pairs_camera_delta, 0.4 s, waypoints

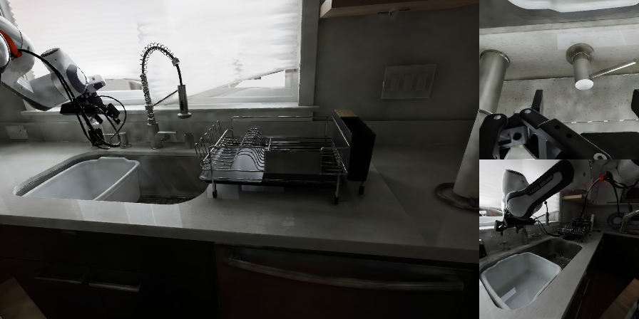R -560 -160 1130, 19 56 81, -96 -6 27, 88. Camera 413, -5 -92 -40

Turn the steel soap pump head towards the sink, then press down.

position x=-5 y=-6 z=+17 rotation rx=+2.1 ry=+0.0 rz=-0.7 grip=+1
